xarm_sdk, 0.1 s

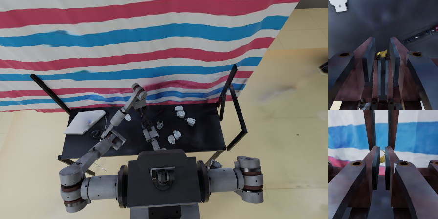R 502 120 138, 94 35 0, 35 -94 -1, 6. L 528 130 146, 0 0 -100, 35 -94 0, 18. Camera -92 0 1314, 48 -3 -88, -6 -100 0
right.set_servo_cartesian([502.3, 119.6, 138.0, -70.3, -89.4, -89.4])
right.set_gripper_position(69)
left.set_servo_cartesian([528.1, 130.0, 145.7, -179.8, 0.0, 20.7])
left.set_gripper_position(193)

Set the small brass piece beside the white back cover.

right.set_servo_cartesian([502.2, 119.6, 137.9, -70.9, -89.4, -88.8])
right.set_gripper_position(0)
left.set_gripper_position(89)
